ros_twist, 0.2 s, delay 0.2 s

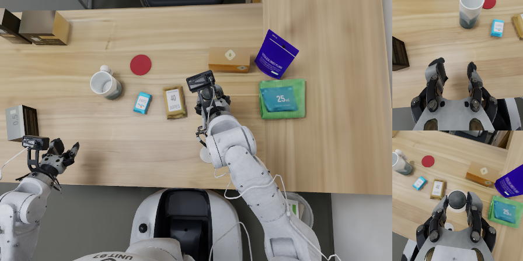R 524 -159 222, 73 26 -64, 33 -94 0, 43. L 371 332 141, 76 -7 -64, -9 -100 0, 49. Camera 305 -200 936, 14 10 -98, 1 -99 -10

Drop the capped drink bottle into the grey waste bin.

right_twist: {linear: {x: -0.053, y: -0.073, z: 0.078}, angular: {x: 0.00, y: 0.01, z: 0.01}}
right_gripper: {position: 0.000}
left_twist: {linear: {x: 0.000, y: 0.000, z: 0.000}, angular: {x: 0.00, y: 0.00, z: 0.00}}
left_gripper: {position: 0.050}
